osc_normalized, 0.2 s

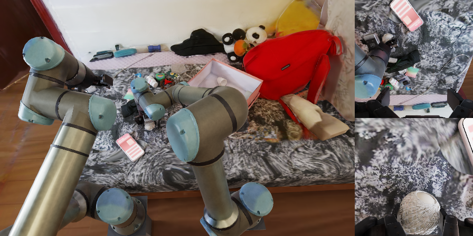R 454 168 32, 0 0 -100, -27 96 0, 56. L 378 307 421, 49 0 -87, 0 100 0, 88. Camera -166 14 980, 57 0 -82, -4 -100 -3

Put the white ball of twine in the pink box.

[0.006, 0.001, 0.008, 0.000, 0.000, 0.000, 0.64, 0.000, 0.000, 0.000, 0.000, 0.000, 0.000, -1.00]
